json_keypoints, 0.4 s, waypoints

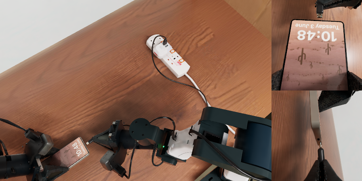R 321 18 95, 62 72 -30, 44 -1 90, 6. L 334 142 98, -30 -71 -64, -90 -1 43, 78. Camera 151 -1 781, 31 -23 -92, -59 -80 0
{"right": {"points": [246.4, -68.9, 130.7, 315.2, 18.1, 83.0, 326.9, 17.8, 106.7]}, "left": {"points": [370.5, 226.4, 174.9, 290.2, 141.3, 119.0, 378.7, 142.2, 76.7]}}

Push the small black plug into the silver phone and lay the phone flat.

{"right": {"points": [245.2, -68.4, 129.4, 317.3, 16.8, 83.9, 326.1, 16.5, 101.9]}, "left": {"points": [370.6, 226.0, 175.5, 297.6, 141.5, 115.5, 371.4, 142.2, 80.4]}}
